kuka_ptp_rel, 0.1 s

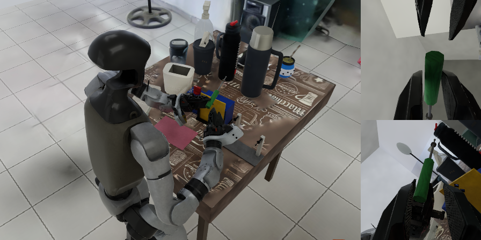R joints -2 -32 1 -21 92 23 24, 283 -83 183, 68 68 28, 56 -23 -80, 27. L joints -54 50 -74 -6 42 7 42, 296 -34 183, 43 -82 38, 37 -23 -90, 16. Camera -240 -574 864, 43 56 -71, 79 -61 0

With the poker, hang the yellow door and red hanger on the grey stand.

R: PTP_REL {A1 0.00, A2 0.00, A3 -0.08, A4 -0.45, A5 -0.07, A6 0.03, A7 -0.15}
R: GRIP(28.5)
L: PTP_REL {A1 -0.05, A2 -1.00, A3 -0.01, A4 0.94, A5 1.50, A6 0.01, A7 0.34}
L: GRIP(0.0)
